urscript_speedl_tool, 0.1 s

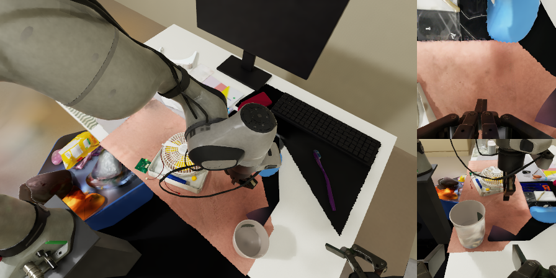R 238 540 5, -62 57 53, 65 0 76, 88. L 87 662 239, 0 100 1, 75 1 -67, 3. Camera 715, 0 86 52, 100 0 0

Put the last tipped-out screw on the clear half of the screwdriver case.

speedl(in_tool([0.000, 0.000, 0.000, 0.00, 0.00, 0.00]), a=5) # right
rq_move(0) # right
speedl(in_tool([0.001, 0.000, 0.005, 0.00, 0.00, 0.00]), a=5) # left
rq_move(254) # left
